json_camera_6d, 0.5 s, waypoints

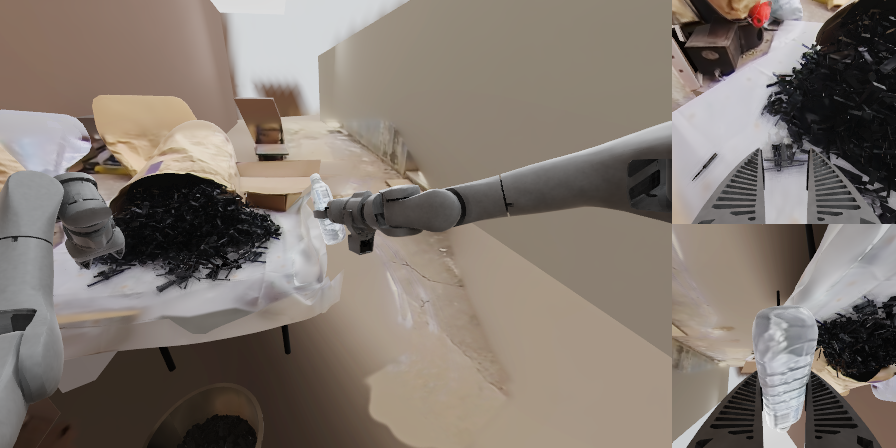R -26 -35 776, -42 -4 91, -90 16 -41, 60. L -641 98 746, -51 43 75, 67 -34 66, 59. Base. Camera 490, -1 -89 -46
{"right": {"position": [-0.026, -0.035, 0.776], "rotation": [0.131, 0.985, 0.109, -0.899, 0.165, -0.406], "gripper": 0.060}, "left": {"position": [-0.641, 0.098, 0.746], "rotation": [-0.540, -0.834, 0.115, 0.672, -0.344, 0.656], "gripper": 0.059}, "base": [0.000, 0.000, 0.000]}

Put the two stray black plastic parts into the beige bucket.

{"right": {"position": [-0.026, -0.035, 0.776], "rotation": [0.131, 0.985, 0.109, -0.899, 0.165, -0.405], "gripper": 0.048}, "left": {"position": [-0.658, 0.127, 0.781], "rotation": [-0.531, -0.837, 0.129, 0.684, -0.334, 0.648], "gripper": 0.050}, "base": [0.000, 0.000, 0.000]}
